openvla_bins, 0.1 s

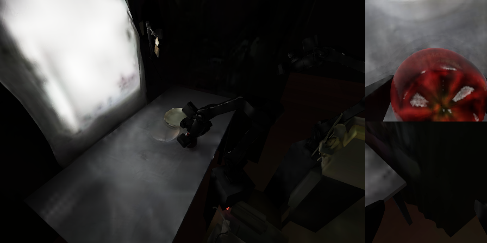R 584 -289 934, -24 5 97, 95 -20 25, 86. L 41 100 859, -25 55 80, 73 -43 53, 74. Camera 645, 0 -79 -62

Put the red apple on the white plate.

128 128 128 128 128 128 255 128 128 128 128 128 128 201
